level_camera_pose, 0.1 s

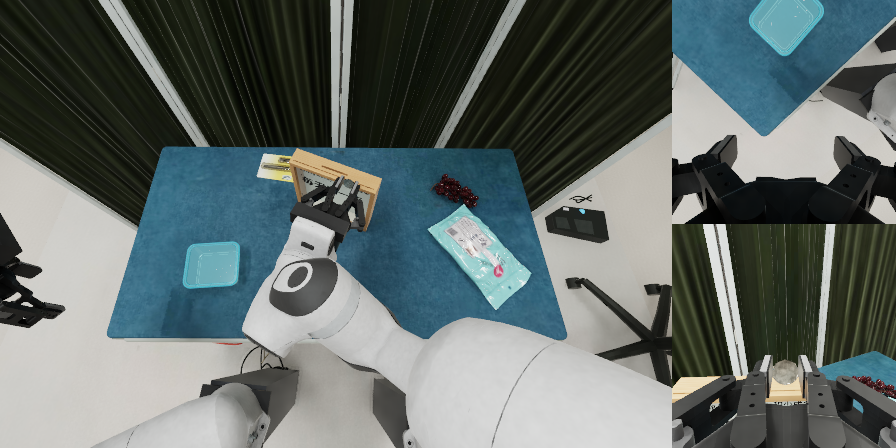R 24 510 308, 38 19 90, 92 4 -40, 24. L -475 485 93, 3 100 -1, 71 -3 -70, 85. Camera 826, 1 91 41, 100 -1 0
R506628327538519590592504460024 L381621273503600499571497430085

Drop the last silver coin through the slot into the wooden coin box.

R500630335539503592592500461000
